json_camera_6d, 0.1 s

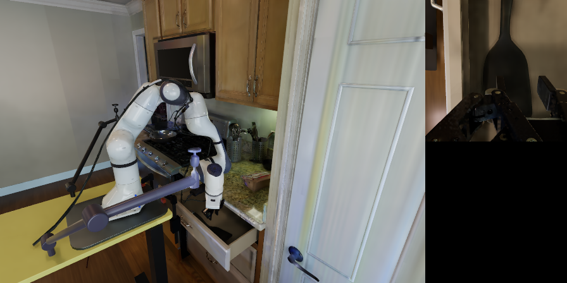R 3 397 1143, -2 80 59, 76 -38 53, 43. Camera 725, 0 -94 -34
{"arm": {"position": [0.003, 0.397, 1.143], "rotation": [-0.649, -0.461, 0.605, 0.760, -0.376, 0.530], "gripper": 0.043}}

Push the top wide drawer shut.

{"arm": {"position": [-0.038, 0.389, 1.068], "rotation": [-0.712, -0.525, 0.466, 0.700, -0.578, 0.419], "gripper": 0.042}}
